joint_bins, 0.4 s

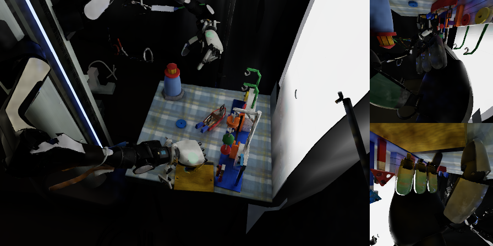R joints -45 -57 58 10 23 -65, 409 -142 14, -24 61 -75, -93 -37 0, 44, tips 48 114 70, 59 52 81, 27 85 -4, 45 78 -12, 57 81 -32. L joints 68 -56 103 38 -88 -35, 358 262 144, -68 -72 -16, 72 -69 3, 90, tips 31 -132 75, 36 -17 85, 18 -76 6, 34 -76 -8, 48 -75 -21. Camera 505 -573 815, -13 59 -79, 98 21 0

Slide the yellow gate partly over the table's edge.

124 131 137 66 133 184 122 128 128 128 128 128 128 128 128 128 128 128 128 128 128 128 128 128 128 128 128 128 254 128 128 128 128 128 128 128 128 128 128 128 128 128 128 128
